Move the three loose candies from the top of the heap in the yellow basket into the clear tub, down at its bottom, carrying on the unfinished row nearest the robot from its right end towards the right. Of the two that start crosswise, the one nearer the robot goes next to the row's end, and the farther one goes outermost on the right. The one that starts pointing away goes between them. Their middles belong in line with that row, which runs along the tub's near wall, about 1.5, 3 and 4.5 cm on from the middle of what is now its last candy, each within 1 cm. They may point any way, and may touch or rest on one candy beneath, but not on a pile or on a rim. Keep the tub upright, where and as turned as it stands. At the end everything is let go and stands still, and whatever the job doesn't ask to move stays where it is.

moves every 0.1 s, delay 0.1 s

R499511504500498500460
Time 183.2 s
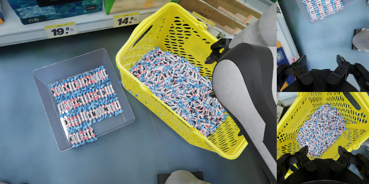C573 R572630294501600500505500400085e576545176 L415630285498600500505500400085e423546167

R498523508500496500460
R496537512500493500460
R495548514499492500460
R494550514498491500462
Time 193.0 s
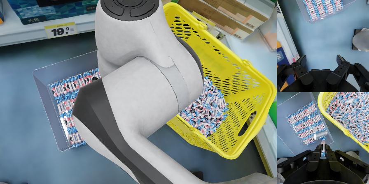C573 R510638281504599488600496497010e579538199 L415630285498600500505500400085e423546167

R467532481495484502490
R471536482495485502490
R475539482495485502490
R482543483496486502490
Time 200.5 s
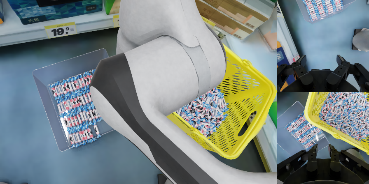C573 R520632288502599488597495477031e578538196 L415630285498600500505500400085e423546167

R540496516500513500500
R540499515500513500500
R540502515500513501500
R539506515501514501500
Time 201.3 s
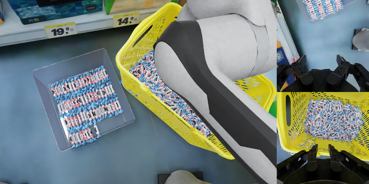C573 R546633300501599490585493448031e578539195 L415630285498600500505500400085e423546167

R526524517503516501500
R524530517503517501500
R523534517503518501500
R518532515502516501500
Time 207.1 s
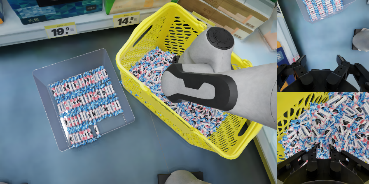C573 R568689311500600499528499404031e573541235 L415630285498600500505500400085e423546167

R500506502
R500505502
R500505501
R500505500
R500504500
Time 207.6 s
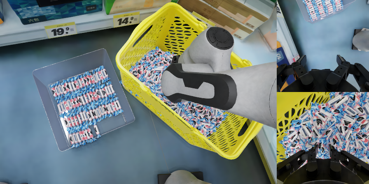C573 R568689312500600500528500404031e573541235 L415630285498600500505500400085e423546167

R500504500
R500504500500500500469
R500504500500500500469
R500505499500500500472
R501505498499500500482
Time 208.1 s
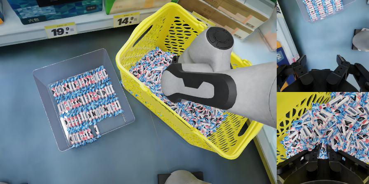C573 R568689312500600500528500404014e573541236 L415630285498600500505500400085e423546167

R500503499499500500490
R500503499499500500490
R500503499500500500490
R500503499
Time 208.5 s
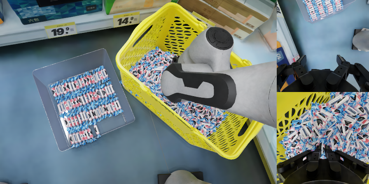C573 R568689312500600500528500404010e573541235 L415630285498600500505500400085e423546167

R500503499
R500503499
R500503499
R500503499
R500503499
R500503499
R500503499
R500503499
R500503499
R500503499
R500503499
R499489498
R498475497
R496453496499494500490
R494431493498488500490
R493415492498481501490
R496430491499484501490
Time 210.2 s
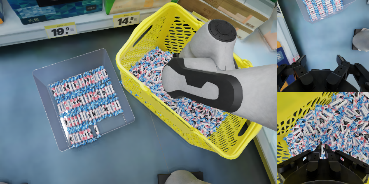C573 R566681313500600498533498406010e574539229 L415630285498600500505500400085e423546167

R496429487499481502490
R492432482497478502490
R487429481496474502490
R480428479496472503490
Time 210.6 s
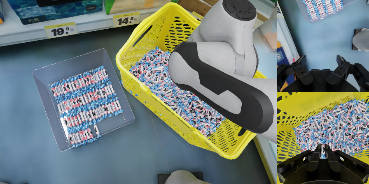C573 R564662312500600497550497413010e575537214 L415630285498600500505500400085e423546167

R475429478496472503490
R468436474496471504490
R462443471496471504490
R459455469496473504490
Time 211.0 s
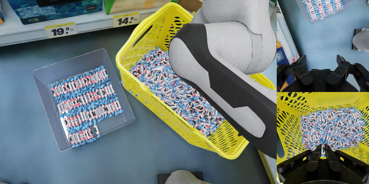C573 R556644309501600494571495430010e576537203 L415630285498600500505500400085e423546167

R457464468496476504490
R459471468496478504490
R458477468495480505490
R458481468495481505490
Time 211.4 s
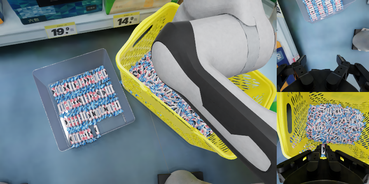C573 R544635303503600492585494448010e578538198 L415630285498600500505500400085e423546167

R457484468495482505490
R469486474496486504490
R469489473496486504490
R467492472496485504490
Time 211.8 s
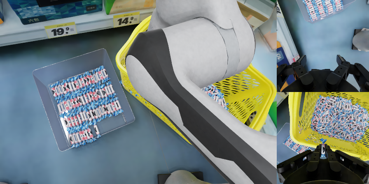C573 R532633298503600491592494462010e578538197 L415630285498600500505500400085e423546167

R461494469495484504490
R470494474495487503490
R469499474495486503490
R468503474495484503490
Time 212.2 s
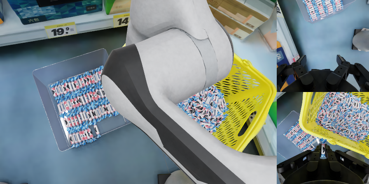C573 R522634292504599490596494473010e578538198 L415630285498600500505500400085e423546167

R464507473494482504490
R463514472494480504490
R463520474495480504490
R467523477495481504490
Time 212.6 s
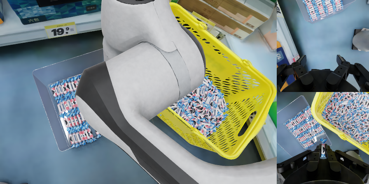C573 R512638285505599488599493490010e576538201 L415630285498600500505500400085e423546167

R473529478495481504490
R478534479495480504490
R481537480496481505490
R486540480496481505490
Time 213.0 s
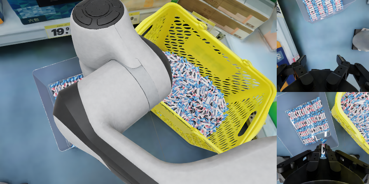C573 R504647281507599486599494508010e572537207 L415630285498600500505500400085e423546167

R490542481496482504490
R493543482496482504490
R497529486496487504490
R499530487497488503490
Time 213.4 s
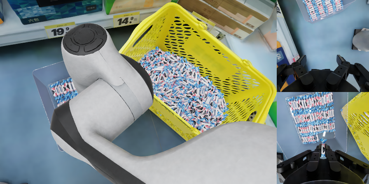C573 R500661277509598484597496525010e567537213 L415630285498600500505500400085e423546167

R500532489497488503490
R501538488498487504490
R502529490498490503490
R503531490498493502490
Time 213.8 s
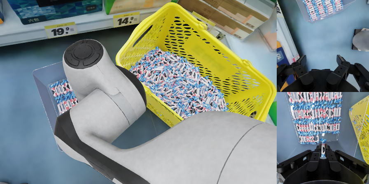C573 R499672274509598483594498535010e563538219 L415630285498600500505500400085e423546167

R503533491499495502490
R503538491500496502490
R504529492500497501490
R504530492
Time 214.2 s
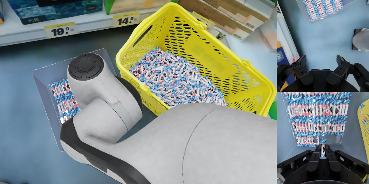C573 R499683272508598482593499538010e558540226 L415630285498600500505500400085e423546167

R504528494
R503527495
R503522495
R503519496
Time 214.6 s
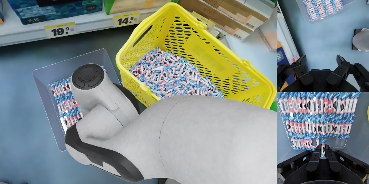C573 R499693270508598482592500539009e554543232 L415630285498600500505500400085e423546167

R503514497
R503511497
R503508498
R503505499
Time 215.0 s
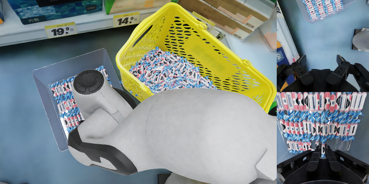C573 R499699269508598481592500539009e551545237 L415630285498600500505500400085e423546167

R503504499
R503504499
R503504500
R504503500
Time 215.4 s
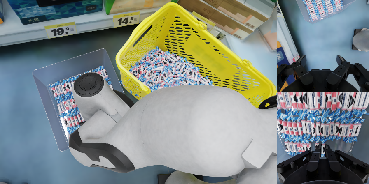C573 R499702268508598481592500539009e549547239 L415630285498600500505500400085e423546167

R504500501
R504499501
R504499501
R504499501
R504499501
R504499500
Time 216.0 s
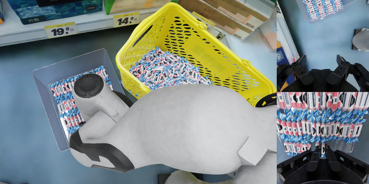C573 R499702268508598482592500540009e549547239 L415630285498600500505500400085e423546167

R504499500
R504499500
R504499500
R504499500
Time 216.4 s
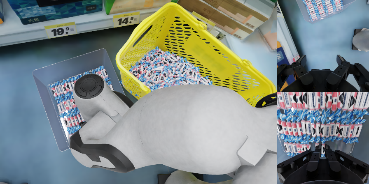C573 R499702268508598482592500540009e549547239 L415630285498600500505500400085e423546167

R504498499
R504498499
R504498499
R503498499
R503498499
R503498499
R503498499
R503498499
R503498500
R503498500
R503498500
R502498499
R502498499
R501498499
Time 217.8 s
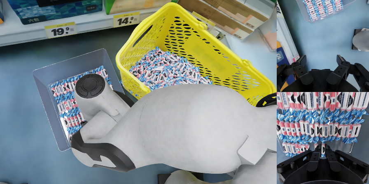C573 R500703269508598482592499539009e549547239 L415630285498600500505500400085e423546167

R499497500
R499497501
R499497501
R499497501
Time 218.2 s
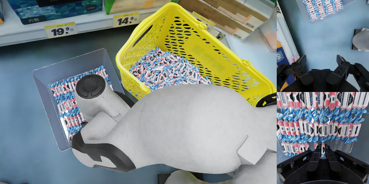C573 R500703268508598482592499539009e549547239 L415630285498600500505500400085e423546167

R499497501
R499497501
R500498500
hold
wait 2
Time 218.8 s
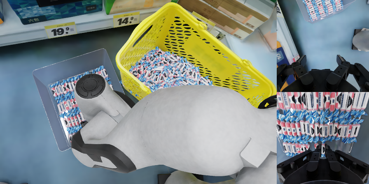C573 R500702269508598483592499539009e549547239 L415630285498600500505500400085e423546167

hold
hold
R501500499499500500514
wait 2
R500500500499500500494
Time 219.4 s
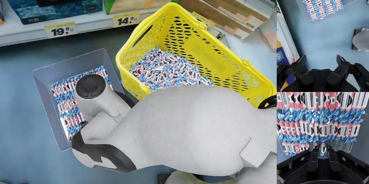C573 R500702269508598483592499540021e549547239 L415630285498600500505500400085e423546167

R500500499499500500489
R500500500499500500493
hold
hold
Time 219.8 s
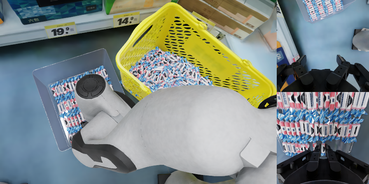C573 R500702268508598483592499540013e549547239 L415630285498600500505500400085e423546167

hold
hold
hold
hold
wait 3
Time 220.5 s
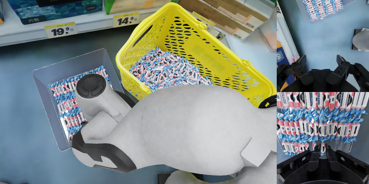C573 R501702268508598482592500540013e549547239 L415630285498600500505500400085e423546167

hold
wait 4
R500487502
R499474504
R499453508
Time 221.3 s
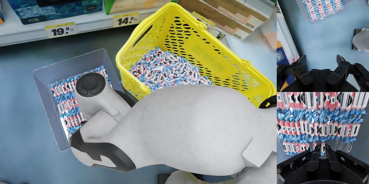C573 R500701269508598481592500539013e550546238 L415630285498600500505500400085e423546167

R499436511
R500426512
R502421512
R503422511503501501500
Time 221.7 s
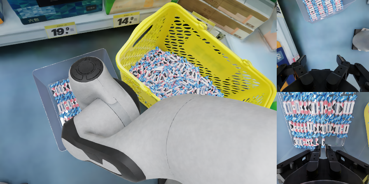C573 R499685272508598480592500539013e557541228 L415630285498600500505500400085e423546167

R504424510502502501500
R507427512502504500500
R510429514502504500500
R516432520501505500511
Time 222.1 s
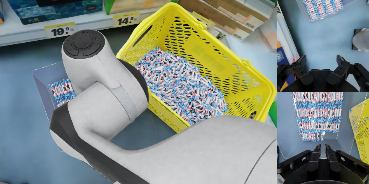C573 R499661275508598482592500538013e566538214 L415630285498600500505500400085e423546167

R522435524501506500511
R531442529501507500508
R539448534501507500500
R543462534501506500500
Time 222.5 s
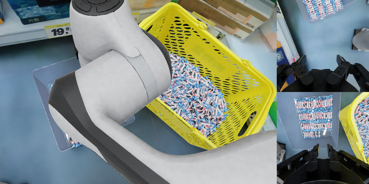C573 R505641282506598481595501533024e572537206 L415630285498600500505500400085e423546167

R544473533502504499500
R544482531502504498500
R544490529502503497500
R545494529502503497500
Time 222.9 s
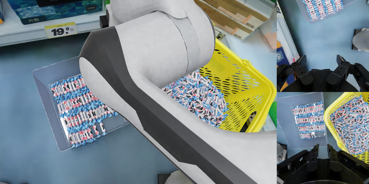C573 R516632291503598481596503527024e575537204 L415630285498600500505500400085e423546167

R546496529502503497500
R547499529502503497500
R547502529501503496500
R547505529501503496500
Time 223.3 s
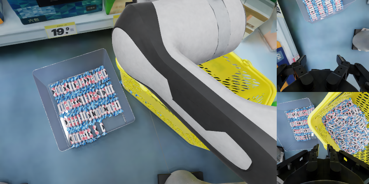C573 R528631298502598481597503524024e576537204 L415630285498600500505500400085e423546167

R546510530501503496500
R545516531501503497500
R543520532501503497500
R540527532502504497500
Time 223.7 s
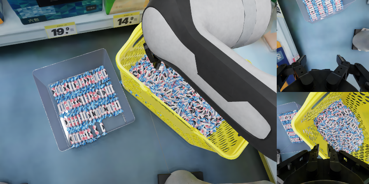C573 R541632304501598481598503521024e576537207 L415630285498600500505500400085e423546167

R537533532502504497500
R535536531502504496500
R532542528502504496500
R529546525502504496500
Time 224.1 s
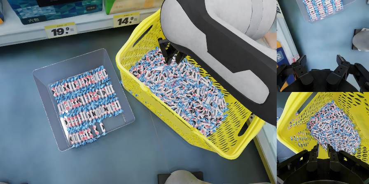C573 R551639311500598480599503516024e576537213 L415630285498600500505500400085e423546167

R527549523503503497500
R524552519503503497500
R522554515503503497500
R519554513502504497500
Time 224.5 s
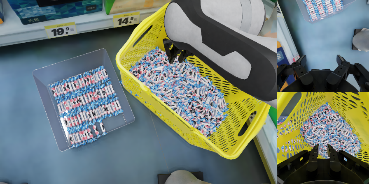C573 R557652316499598480599503511024e574538222 L415630285498600500505500400085e423546167

R516554511502504497500
R512552510502503497500
R510547509502503497500
R507537507503503498500
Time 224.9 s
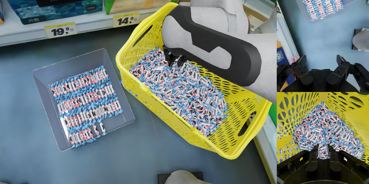C573 R560665318500598480600502508024e573539230 L415630285498600500505500400085e423546167

R506531507503502498500
R506526506503502499500
R505523505503502499500
R505521505503502499500
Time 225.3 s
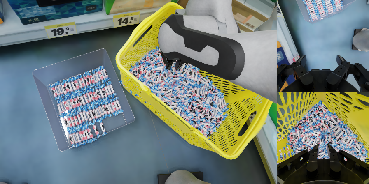C573 R561673319501598480600501508024e572541236 L415630285498600500505500400085e423546167

R504519504503502499500
R504518504502502499500
R504517504
R504517504
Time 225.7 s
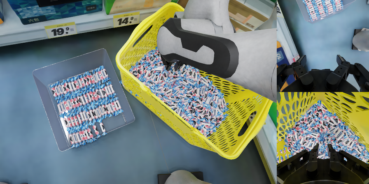C573 R562677320501598480600500507024e571542238 L415630285498600500505500400085e423546167

R504517504503501499500
R504514504503501499500
R503511504503501500500
R503509503
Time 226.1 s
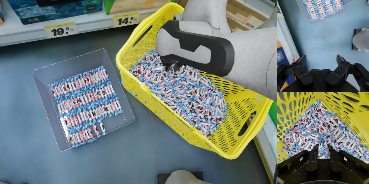C573 R562679320501598480600500507024e571543240 L415630285498600500505500400085e423546167

R503508503
R503507503
R503507503
R503507502
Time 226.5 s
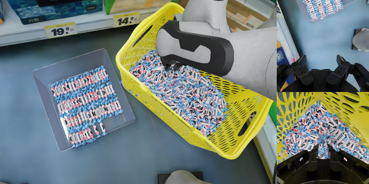C573 R562680320501598481600500506024e571543241 L415630285498600500505500400085e423546167

R502505501
R501503500
hold
hold
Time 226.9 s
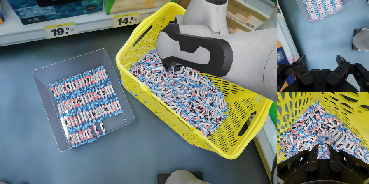C573 R563682321501598482600500506024e571543241 L415630285498600500505500400085e423546167

R499499500
hold
hold
hold
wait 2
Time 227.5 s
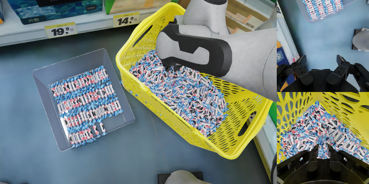C573 R563682321501598483600500506024e571543241 L415630285498600500505500400085e423546167

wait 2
R501500500502507499508
R502502499504513499508
R503504497506519498505
R503505495507522498500
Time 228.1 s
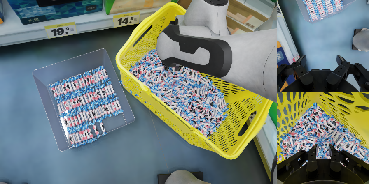C573 R564682322501599485600499500032e571543241 L415630285498600500505500400085e423546167

R503504493507523498500
R502502493508524499500
R501502493508524499500
R501502493508524499500
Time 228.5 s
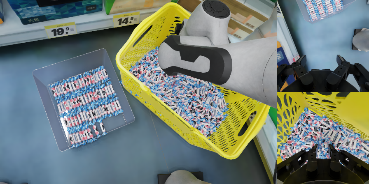C573 R565685321500600492598498479031e571543240 L415630285498600500505500400085e423546167

R501505493506520499500
R500507494504515499500
R501507495503511499500
R500505496502507500500
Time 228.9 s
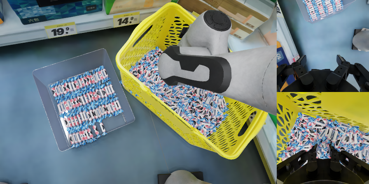C573 R566687320500600498592499462031e571542239 L415630285498600500505500400085e423546167

R500507497501505500500
R499508498501503500500
R499510499
R499512500
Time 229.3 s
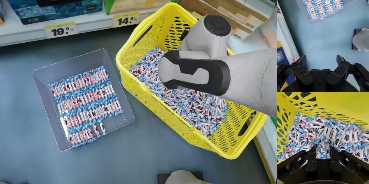C573 R566688319500600500591500459031e571542239 L415630285498600500505500400085e423546167

R498510500
R498508500
R498506500
R497504501
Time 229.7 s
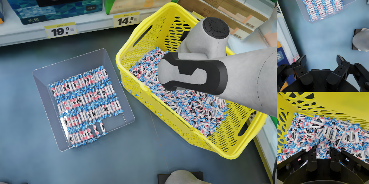C573 R566690319500600500591500459031e571543241 L415630285498600500505500400085e423546167

R497503501
R497503501
R497503501
R498502501
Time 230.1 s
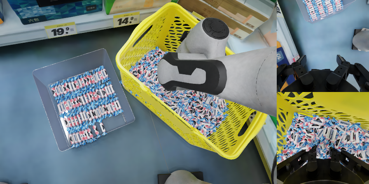C573 R566690319500600500591500458031e571543241 L415630285498600500505500400085e423546167

R498502501
R498502500
R499502500
hold
